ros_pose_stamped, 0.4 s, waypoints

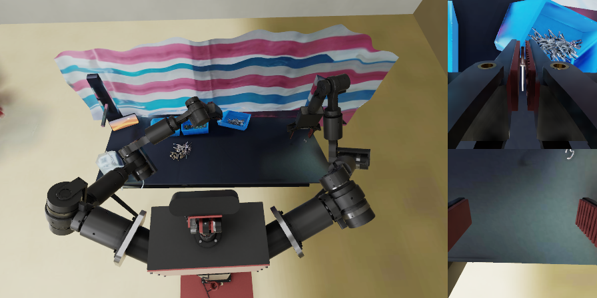R 439 -434 143, -1 0 -100, 1 -100 0, 86. L 588 -53 110, 38 -30 -88, -2 -95 32, 4. Camera -195 -32 1288, 45 -3 -89, -4 -100 1
right_pose: {position: {x: 0.4391, y: -0.4340, z: 0.1428}, orientation: {x: 1.000, y: 0.003, z: -0.007, w: 0.002}}
right_gripper: {position: 0.0856}
left_pose: {position: {x: 0.5881, y: -0.0530, z: 0.1100}, orientation: {x: 0.968, y: 0.019, z: 0.191, w: 0.159}}
left_gripper: {position: 0.0044}

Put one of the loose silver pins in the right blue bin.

right_pose: {position: {x: 0.4390, y: -0.4340, z: 0.1427}, orientation: {x: 1.000, y: 0.004, z: -0.007, w: 0.002}}
left_pose: {position: {x: 0.6240, y: -0.1358, z: 0.0800}, orientation: {x: 0.952, y: -0.014, z: 0.248, w: 0.177}}
left_gripper: {position: 0.0000}
